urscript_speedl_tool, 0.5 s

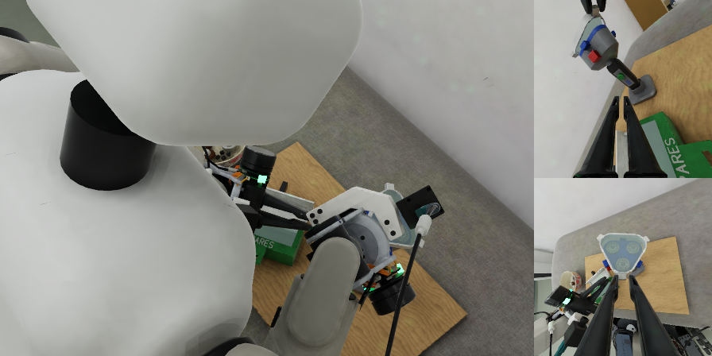R 115 639 354, 32 76 57, 47 39 -79, 12. L 55 732 426, 95 21 -21, -30 70 -64, 0. Camera 819, 0 83 56, 100 0 0

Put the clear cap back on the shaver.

speedl(in_tool([-0.011, 0.000, 0.002, 0.01, 0.16, -0.03]), a=5) # right
rq_move(255) # right
speedl(in_tool([0.000, 0.000, 0.000, 0.00, 0.00, 0.00]), a=5) # left
rq_move(255) # left
